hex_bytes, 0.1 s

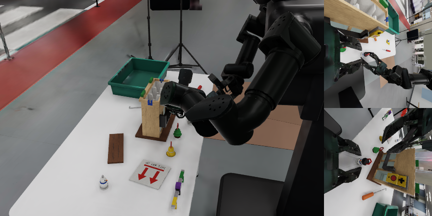R 143 817 1183, -77 57 -28, -34 0 94, 47. L 116 719 1118, 25 65 72, 94 0 -33, 37. Camera 837, 0 54 84, 100 0 0

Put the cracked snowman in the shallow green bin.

7FB7FD7FE8008008007B2800800800800800800969
